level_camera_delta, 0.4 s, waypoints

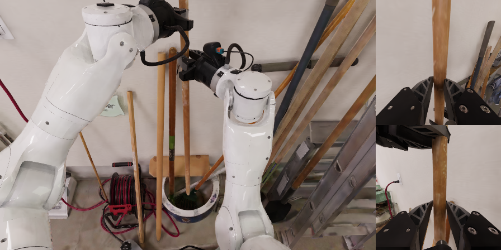R -10 392 567, -61 6 79, 79 6 61, 26. L -11 276 579, 50 22 83, 86 -7 -50, 20. Camera 1551, 0 78 62, 100 0 0

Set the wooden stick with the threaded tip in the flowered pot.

R501500500500500500474 L500500500501500500532
